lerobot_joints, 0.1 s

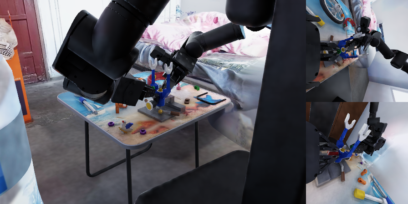R joints -31 -19 54 -53 -28 26 79, 351 -27 80, -40 84 -36, 70 3 -72, 16. L joints -13 39 -47 -75 13 -24 -56, 340 62 104, -6 -91 -40, -98 13 -15, 16. Camera -349 657 461, 69 -61 -40, -66 -75 0
{"right_j1.pos": -30.7, "right_j2.pos": -19.5, "right_j3.pos": 54.2, "right_j4.pos": -53.1, "right_j5.pos": -28.4, "right_j6.pos": 26.2, "right_j7.pos": 78.8, "right_grip.pos": 15, "left_j1.pos": -12.7, "left_j2.pos": 38.6, "left_j3.pos": -47.5, "left_j4.pos": -75.4, "left_j5.pos": 12.6, "left_j6.pos": -24.1, "left_j7.pos": -56.2, "left_grip.pos": 15}

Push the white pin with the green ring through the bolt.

{"right_j1.pos": -30.7, "right_j2.pos": -19.5, "right_j3.pos": 54.2, "right_j4.pos": -53.1, "right_j5.pos": -28.4, "right_j6.pos": 26.2, "right_j7.pos": 78.8, "right_grip.pos": 0, "left_j1.pos": -10.7, "left_j2.pos": 37.8, "left_j3.pos": -46.4, "left_j4.pos": -74.2, "left_j5.pos": 16.3, "left_j6.pos": -23.9, "left_j7.pos": -55.2, "left_grip.pos": 0}
